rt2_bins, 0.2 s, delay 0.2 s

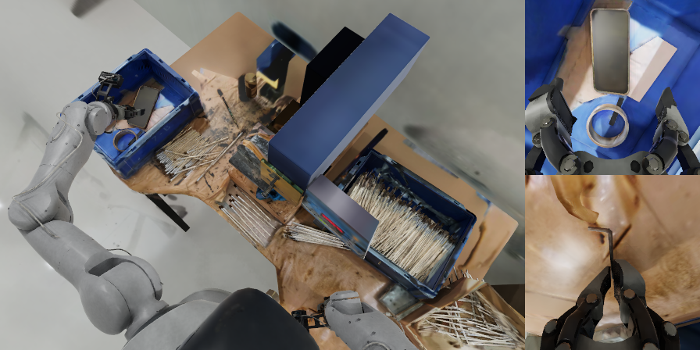R 299 -135 13, -5 3 -100, 62 79 0, 2. L 320 805 127, 53 32 -78, 51 -86 0, 101. Camera 180 28 1205, 25 23 -94, 69 -72 0

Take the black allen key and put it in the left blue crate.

0 127 127 152 128 129 128 255 125 125 145 128 128 128 40
